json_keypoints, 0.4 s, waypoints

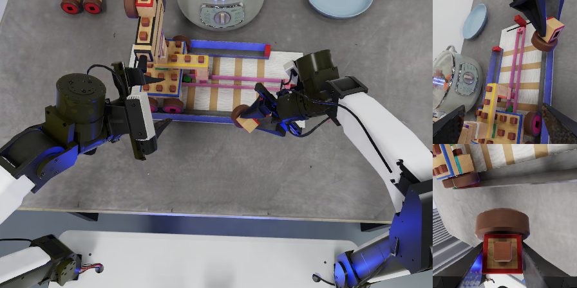R 311 -83 119, 4 75 -66, -27 -63 -73, 31. L 288 85 239, 60 -58 -55, -74 -14 -66, 70. Camera -2 -28 795, 35 2 -94, 3 -100 -1
{"right": {"points": [306.0, -173.2, 197.8, 317.4, -66.9, 137.7, 303.8, -98.8, 100.3]}, "left": {"points": [215.9, 154.1, 305.2, 255.1, 78.1, 209.7, 321.7, 91.1, 269.3]}}

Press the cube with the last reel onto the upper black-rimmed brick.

{"right": {"points": [276.3, -139.7, 211.1, 284.7, -40.4, 143.5, 287.9, -53.0, 128.4]}, "left": {"points": [207.4, 154.2, 280.9, 234.8, 81.3, 179.1, 291.1, 63.2, 247.1]}}
